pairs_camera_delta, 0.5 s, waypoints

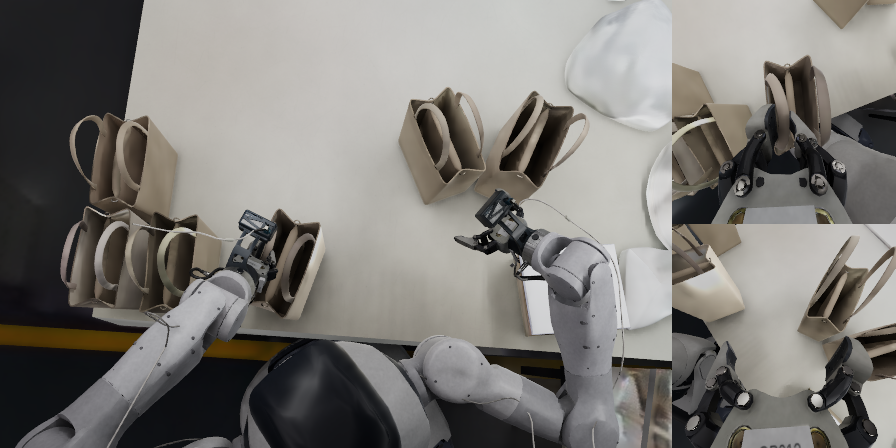R 291 -19 1178, -61 -42 67, 68 -71 18, 126. L -144 60 1162, 27 -36 90, 90 42 -10, 15. Camera 1510, 0 -22 -97

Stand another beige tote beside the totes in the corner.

L: position x=-64 y=+8 z=+4 rotation rx=+0.0 ry=-3.0 rz=-13.3 grip=-15
